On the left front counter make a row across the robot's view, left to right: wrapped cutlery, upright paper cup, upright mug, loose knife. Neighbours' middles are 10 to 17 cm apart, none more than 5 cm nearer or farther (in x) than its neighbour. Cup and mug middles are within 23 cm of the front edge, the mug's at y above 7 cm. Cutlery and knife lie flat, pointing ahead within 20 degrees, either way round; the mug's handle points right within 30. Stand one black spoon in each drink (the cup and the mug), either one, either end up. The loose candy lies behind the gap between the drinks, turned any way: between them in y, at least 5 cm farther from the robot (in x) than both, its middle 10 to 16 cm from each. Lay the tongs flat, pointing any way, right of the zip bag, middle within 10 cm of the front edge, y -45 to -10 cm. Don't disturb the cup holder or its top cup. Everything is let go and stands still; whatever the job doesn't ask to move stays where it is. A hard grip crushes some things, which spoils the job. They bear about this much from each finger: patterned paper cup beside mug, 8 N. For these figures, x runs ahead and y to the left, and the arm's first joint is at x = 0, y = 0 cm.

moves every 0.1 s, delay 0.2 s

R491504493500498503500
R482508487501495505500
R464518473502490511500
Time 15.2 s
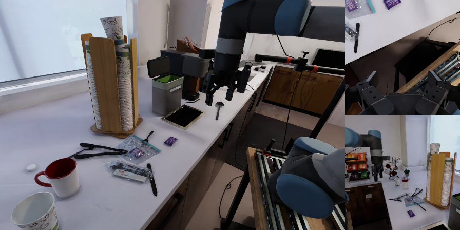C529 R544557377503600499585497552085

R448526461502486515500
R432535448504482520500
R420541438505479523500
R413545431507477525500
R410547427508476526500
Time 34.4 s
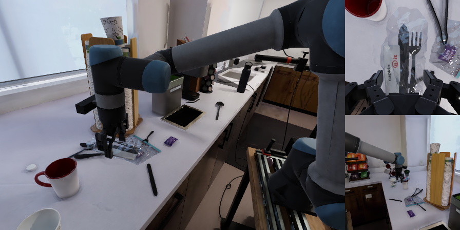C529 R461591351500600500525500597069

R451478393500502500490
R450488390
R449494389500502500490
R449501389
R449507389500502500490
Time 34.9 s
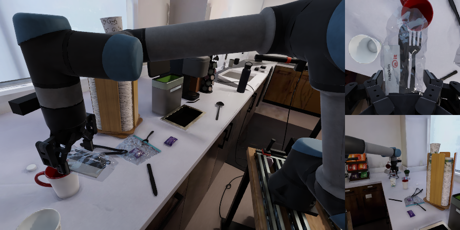C529 R447580321500600500527500596069

R452525394
R455541399500502500490
R461564413
R467581425
R473593439
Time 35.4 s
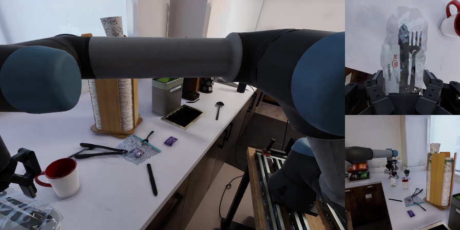C529 R432584289500600500528500596068

R477600449
R482595460
R486589469
R490575479
R494563487
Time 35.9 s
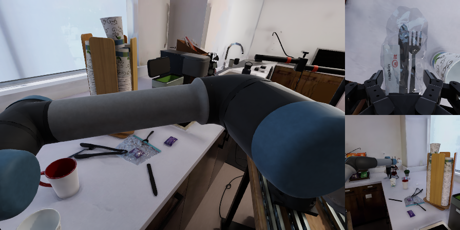C529 R424611271500600500529500596068

R496550492
R498540496
R499528498
R500519499
R500511499
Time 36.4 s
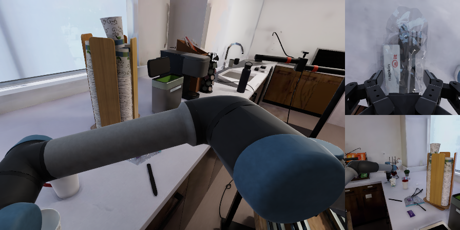C529 R422628267500600500529500596068

R500507499
R501504500
R501503500
R500502500
hold
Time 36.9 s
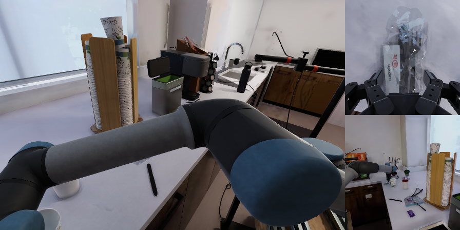C529 R421632267500600500529500596068

hold
hold
hold
hold
R500499500500501500516
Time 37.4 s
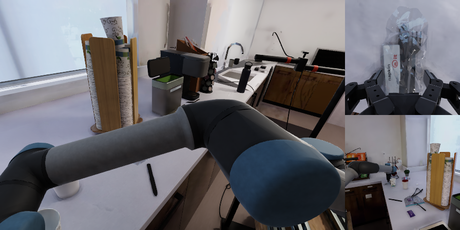C529 R422633267500600500529500596068

R500499500500501500516
R500499500500501500516
R500499500500500500516
R500489500500500500516
R500479500
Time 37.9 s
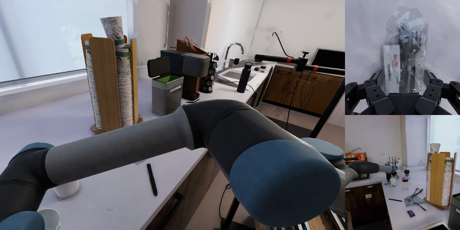C529 R422633267500600500530500595076

R503456503500501500500
R505435506500502500500
R514415516500505501500
R522402525499508501500
R533400538499513501500
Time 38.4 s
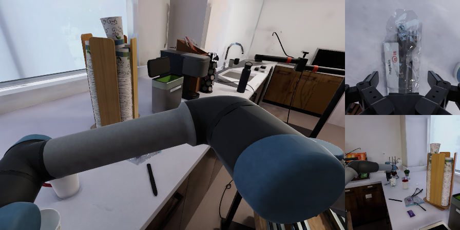C529 R423626267501600501530499595084

R543403549499517501500
R556419562500521500500
R565434571500525500500
R573455579500528500500
R578471584500530500500
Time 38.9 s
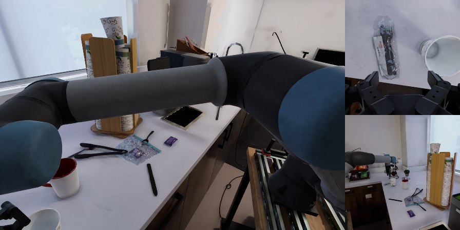C529 R431600277500600500541500591084

R582483587500531501500
R583491589500532501500
R584495589500532501500
R584498589500532501500
R584506588500531501500
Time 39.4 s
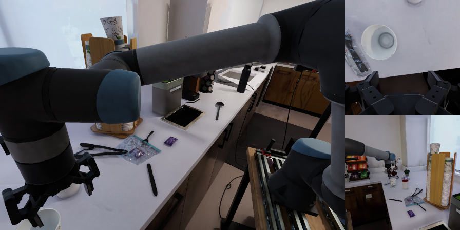C529 R455590303501600500569499573084

R583514587500530500500
R578532581500527500500
R573548576500525500500
R561563565500520501500
R552573557500516501500
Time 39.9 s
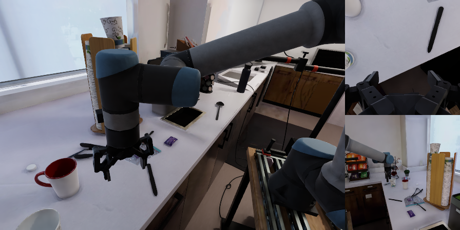C529 R479593329501600500588499547084

R537571547500511501500
R525567540500507501500
R514553531500504500500
R507542525
R504528516
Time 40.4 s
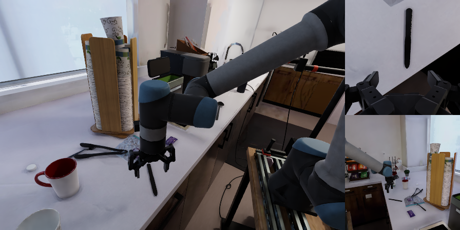C529 R493613346500600500594500533084

R503518510
R502510506
R502506503
R502503502
R502502501
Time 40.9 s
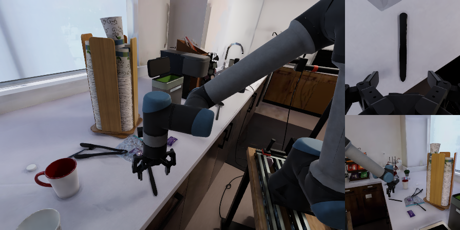C529 R494621351500600500595500532084

R502502501
R502501500
hold
hold
hold
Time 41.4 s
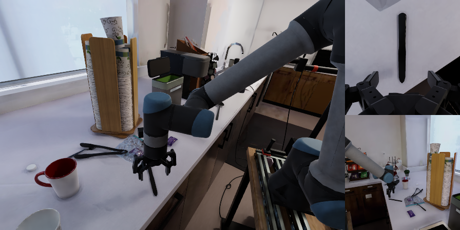C529 R494622351500600500595500532084

hold
hold
R495504509500500500460
R492508518500500500460
R488516528500501501460
R484522535
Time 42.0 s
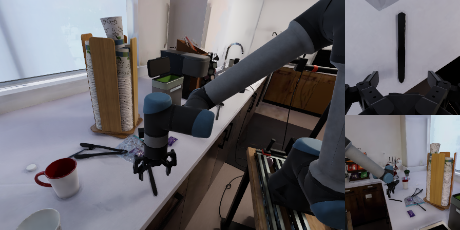C529 R495622352501600500595499532084

R486525529500501501460
R489526522500500500465
R493521513500500500479
R495516507500500500483
R497509504500500500487
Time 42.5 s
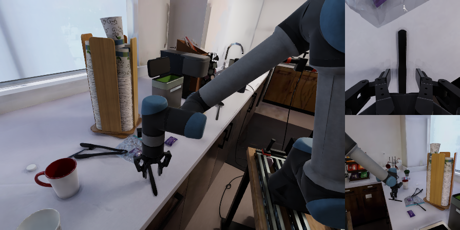C529 R492628359500600500595500531044

R497505502
R498503502
R498501501
R498501501
R498500501
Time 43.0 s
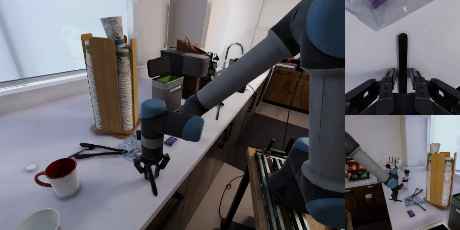C529 R491632361500600500595500531027

hold
hold
R500499500500500500474
R500499500500500500474
R500499500500500500474
hold
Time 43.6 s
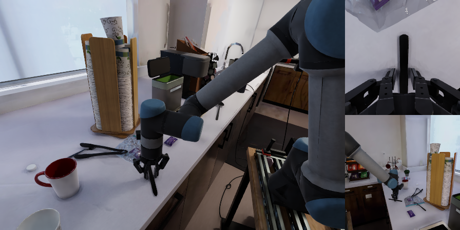C529 R490632361500600500595500531027

R501499500500500500482
R501500500500500500487
R501500500500500500487
R501489500500500500487
R501478500
R489465499500489500490
R477454498500479501490
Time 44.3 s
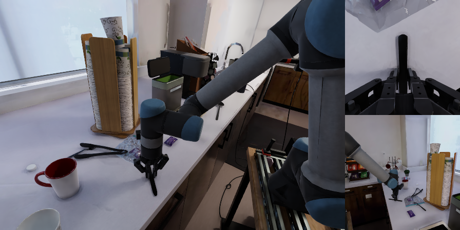C529 R490631361500600500595500531015

R459462497500462501490
R446472496500450501490
R437483496500442501490
R433492495500437500490
R437503495500441500490
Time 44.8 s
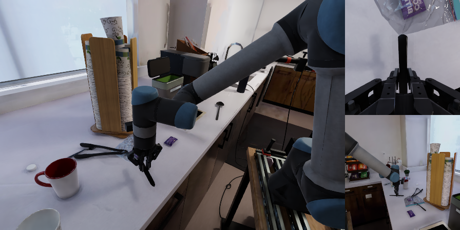C529 R482621361500600500583500555015

R442512495500446500490
R457524496500460500490
R470532496500472500490
R482534497500483500490
R490533497500491500490
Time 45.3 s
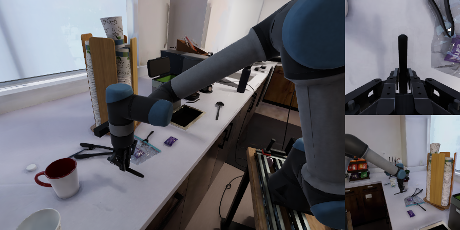C529 R465622360500600500540500592015

R495525498500496500490
R498517498
R499511498
R500507498
R501505498
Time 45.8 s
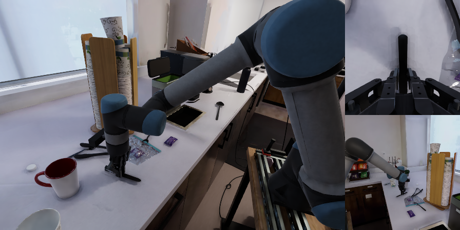C529 R461629360499600500530500595015

R501504498
R501503498
R501503498
R501502499
hold
